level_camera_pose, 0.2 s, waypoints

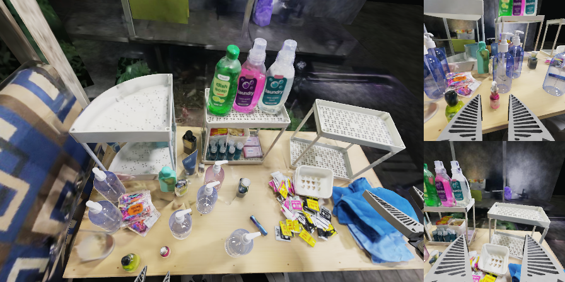R 490 421 165, -8 36 93, 100 -2 9, 119. L -93 662 -3, 18 40 90, 98 0 -20, 57. Camera 753, 8 82 57, 100 -10 0
R623605291492536593600498509119 L477666249518540590598500480057

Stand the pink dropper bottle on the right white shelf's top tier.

L478668255518540590598500480057
